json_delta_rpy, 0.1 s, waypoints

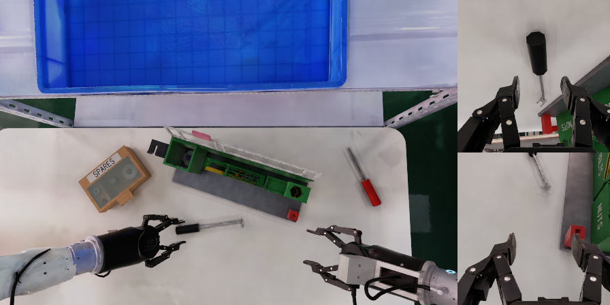R 335 -105 119, 7 74 -67, 100 -9 0, 61. L 340 212 59, 9 -53 -84, 100 8 5, 46. Camera 470 4 870, 10 11 -99, 5 -99 -11

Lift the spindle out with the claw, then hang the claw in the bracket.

{"right": {"position": {"x": 0.2, "y": 0.2, "z": -0.6}, "rotation": {"roll": 0.0, "pitch": 0.0, "yaw": 0.1}, "grip": 0.66}, "left": {"position": {"x": -4.9, "y": 1.0, "z": -3.0}, "rotation": {"roll": -1.5, "pitch": 1.5, "yaw": 4.2}}}
